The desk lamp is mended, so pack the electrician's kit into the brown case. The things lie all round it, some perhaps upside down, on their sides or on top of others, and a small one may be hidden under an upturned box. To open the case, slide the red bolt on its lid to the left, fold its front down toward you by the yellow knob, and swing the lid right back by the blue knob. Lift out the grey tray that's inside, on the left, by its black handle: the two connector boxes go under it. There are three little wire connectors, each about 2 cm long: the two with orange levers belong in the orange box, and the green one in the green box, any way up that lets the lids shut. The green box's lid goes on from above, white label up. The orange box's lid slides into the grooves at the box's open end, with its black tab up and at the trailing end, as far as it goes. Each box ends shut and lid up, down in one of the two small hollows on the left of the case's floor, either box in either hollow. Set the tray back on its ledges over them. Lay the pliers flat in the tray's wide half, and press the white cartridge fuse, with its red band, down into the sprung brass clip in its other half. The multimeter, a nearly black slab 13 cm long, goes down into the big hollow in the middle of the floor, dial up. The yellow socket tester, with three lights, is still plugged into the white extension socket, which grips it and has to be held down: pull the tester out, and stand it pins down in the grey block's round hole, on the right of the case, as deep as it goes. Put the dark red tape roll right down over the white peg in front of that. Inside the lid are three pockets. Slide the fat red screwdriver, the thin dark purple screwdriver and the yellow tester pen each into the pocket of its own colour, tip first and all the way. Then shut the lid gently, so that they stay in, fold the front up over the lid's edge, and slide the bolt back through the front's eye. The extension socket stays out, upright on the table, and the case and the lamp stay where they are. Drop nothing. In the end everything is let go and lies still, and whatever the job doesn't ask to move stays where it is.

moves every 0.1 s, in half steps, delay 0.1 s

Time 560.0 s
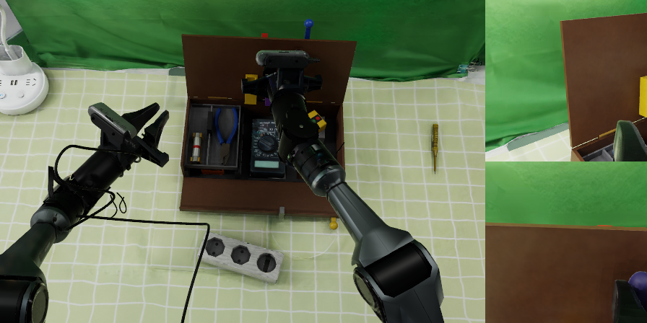C565 R515710401487535593599507511014 L465708372557515581582500442022

R498510496
R498508498
R498508498
R498508498498498498516
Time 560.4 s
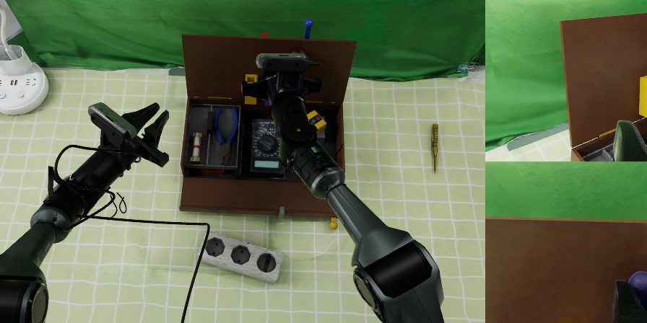C565 R515710401487535593599507511014 L465708372557515581582500442022

R498508498498498498516
R500508498498498498511
R500506498
R502504500
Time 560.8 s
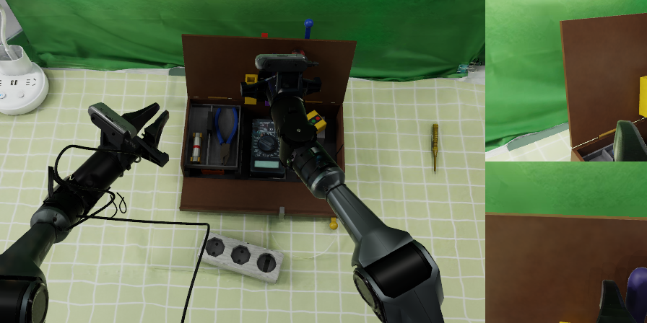C565 R515711400486535593599507513028 L465708372557515581582500442022

hold
R504492494
R505484488
R507470476
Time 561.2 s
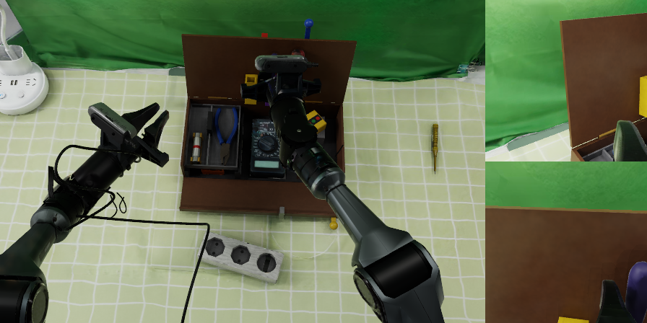C565 R515712400486536592599506513028 L465708372557515581582500442022

R506456470
R506452468
R506456470
R503472478
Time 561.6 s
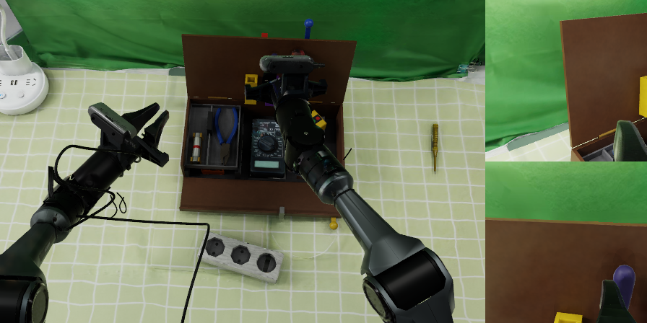C565 R517706396485536592599507513028 L465708372557515581582500442022

R501484488
R502494496
R504496498
R504496498
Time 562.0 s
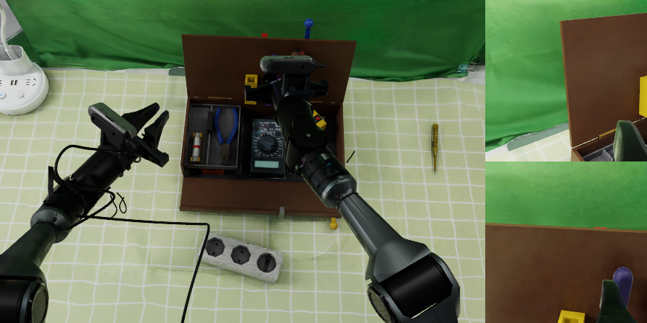C565 R516703394485536592599507514028 L465708372557515581582500442022

R504496498
R502496498
R502494498
R500496500
